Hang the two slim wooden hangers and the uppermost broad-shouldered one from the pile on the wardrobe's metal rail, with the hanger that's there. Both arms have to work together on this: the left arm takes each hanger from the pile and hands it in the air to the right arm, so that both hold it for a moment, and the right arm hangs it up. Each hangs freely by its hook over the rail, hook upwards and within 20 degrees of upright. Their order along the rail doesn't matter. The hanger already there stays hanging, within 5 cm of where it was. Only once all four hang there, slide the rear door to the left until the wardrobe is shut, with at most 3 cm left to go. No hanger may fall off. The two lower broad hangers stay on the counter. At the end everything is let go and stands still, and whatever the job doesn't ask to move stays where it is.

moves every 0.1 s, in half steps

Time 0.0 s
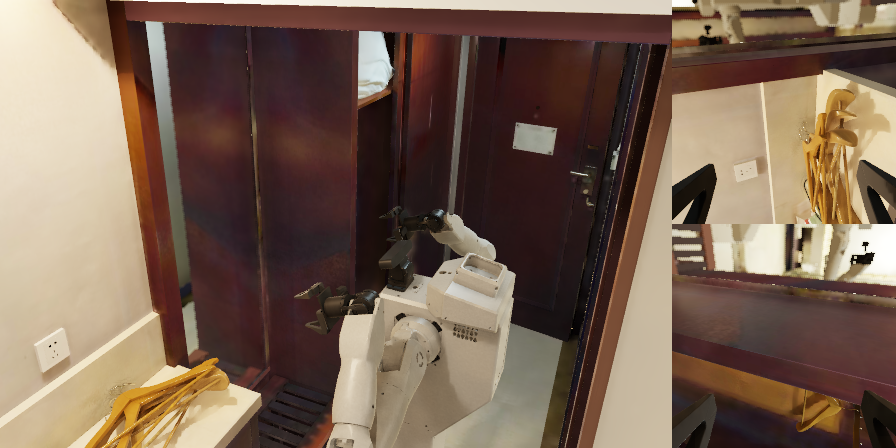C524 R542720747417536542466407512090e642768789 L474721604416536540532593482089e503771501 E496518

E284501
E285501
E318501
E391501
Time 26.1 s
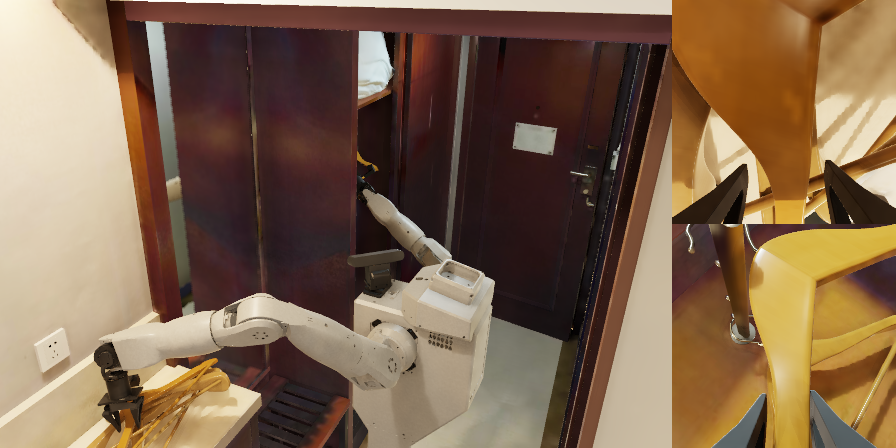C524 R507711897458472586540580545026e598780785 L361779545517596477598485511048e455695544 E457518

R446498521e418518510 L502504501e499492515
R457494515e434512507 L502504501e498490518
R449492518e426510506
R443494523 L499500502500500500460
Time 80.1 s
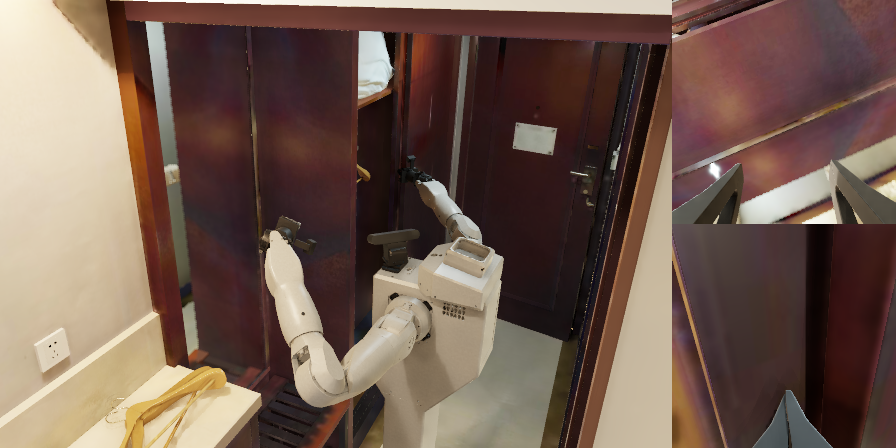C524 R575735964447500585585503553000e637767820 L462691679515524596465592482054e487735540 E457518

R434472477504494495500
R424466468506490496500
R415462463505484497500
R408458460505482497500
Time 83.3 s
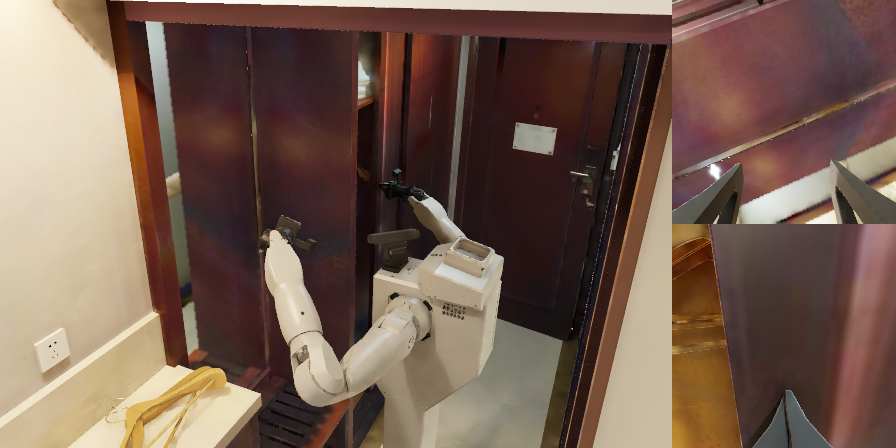C524 R547734904424498566566500576000e649799805 L462692680515524596465592482054e487735541 E457518

R424512392499470497500
R428514394499470497500
R432514395497470497500
R436516396497472497500
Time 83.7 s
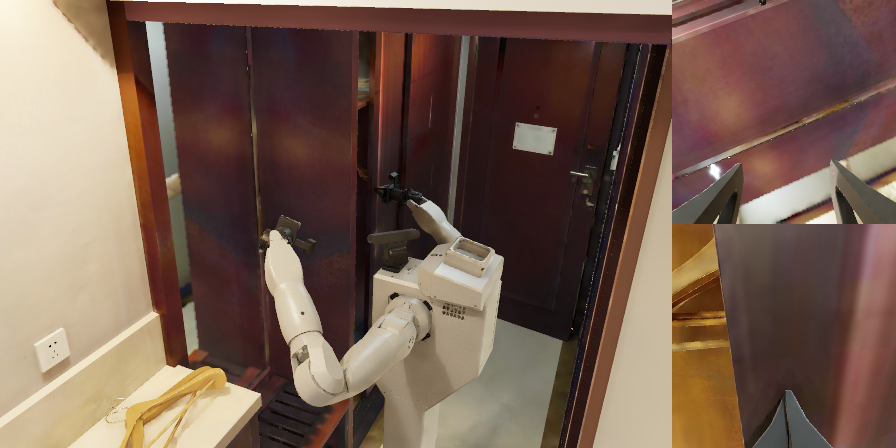C524 R540734890419497558558500581000e650802803 L462692680515524596465592482054e487735541 E457518

R435516398497472497500
R436516401499474497500
R438516403499474497500
R441518406497476497500
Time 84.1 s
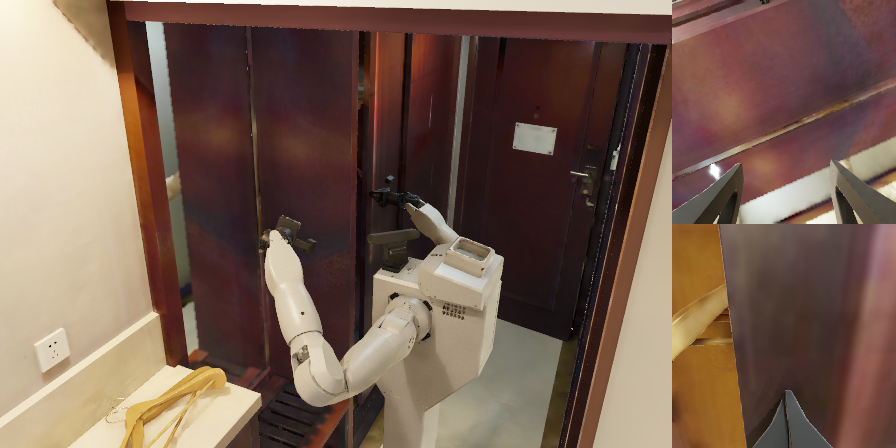C524 R534734876413497550550499587000e650804801 L462692680515524596465592482054e487735541 E457518

R443518407497476497500e511490498
R444518409497476495500e513488498
R443520411497478495500
R447518414499478496500
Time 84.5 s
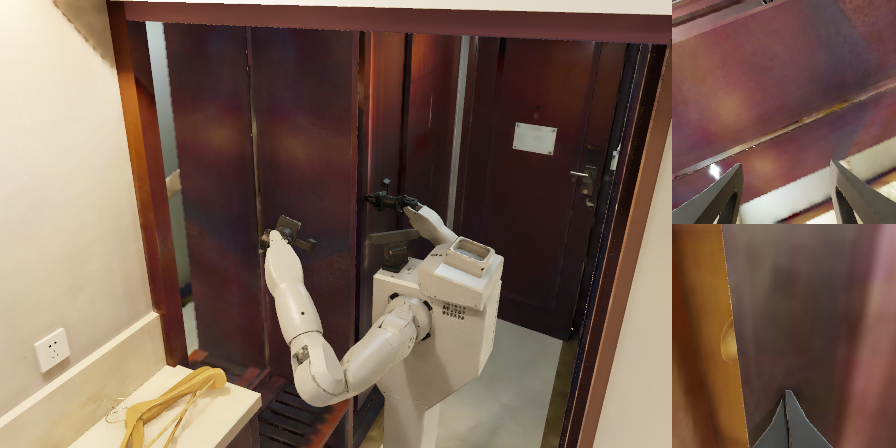C524 R527734863409497541541500591000e651804801 L462692680515524596465592482054e487735541 E457518

R437524405497476495500e503488505
R439520414499482496500
R444520416497478495500
R439524405498474493500e501484509
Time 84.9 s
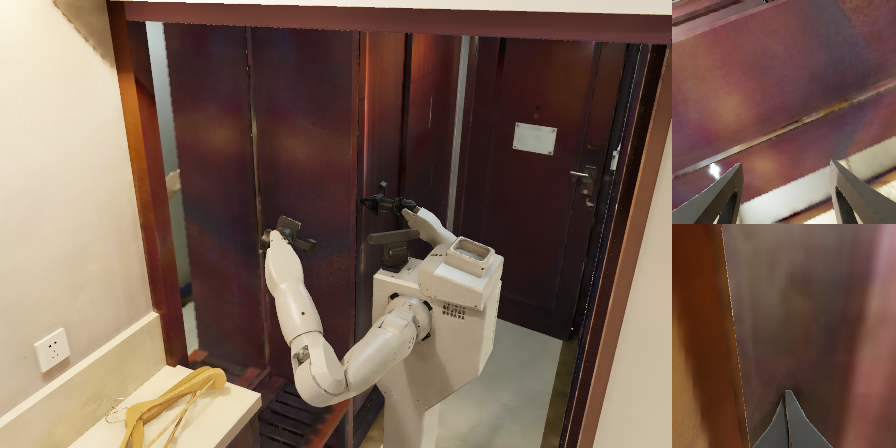C524 R522734852406497534534500594000e652804801 L462692680515524596465592482054e487735541 E457518

R442522415500480494500
R448520421499478496500
R442524417497476495500e497478514
R445522431498482495500
